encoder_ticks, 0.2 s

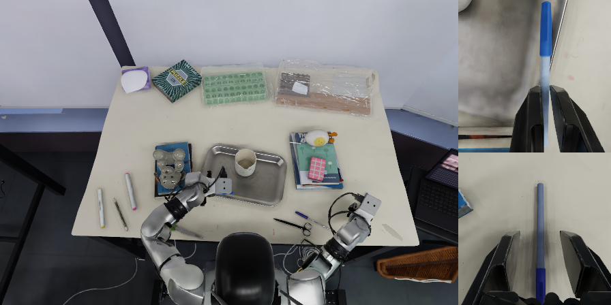R joints -27 -18 -49 -3 -18 69 25, 279 -408 29, 62 -42 -66, -55 -83 0, 36. L joints -68 50 -55 -1 -1 49 -73, 320 106 57, 13 -25 -96, -99 -4 -12, 8. Camera -29 23 1052, 45 3 -89, 2 -100 -2
1742,1847,1488,2010,1845,2834,2336,36,1270,2621,1419,2033,2036,2605,1223,8

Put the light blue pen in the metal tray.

1742,1847,1488,2010,1845,2834,2336,35,1204,2495,1392,2174,2059,2651,1237,5
